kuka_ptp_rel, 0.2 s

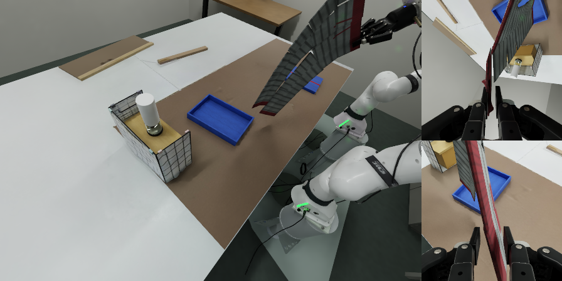R joints 9 -47 34 -127 29 133 -7, 286 42 466, 56 49 -67, 66 -75 0, 29. L joints -9 -19 -40 -75 42 74 84, 355 173 654, 64 45 -62, -76 51 -41, 12. Camera 264 981 717, 32 -49 -81, -74 -66 11

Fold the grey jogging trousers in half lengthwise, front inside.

R: PTP_REL {A1 0.15, A2 0.02, A3 -0.10, A4 -0.18, A5 0.09, A6 0.27, A7 -0.07}
R: GRIP(0.3)
L: GRIP(0.0)
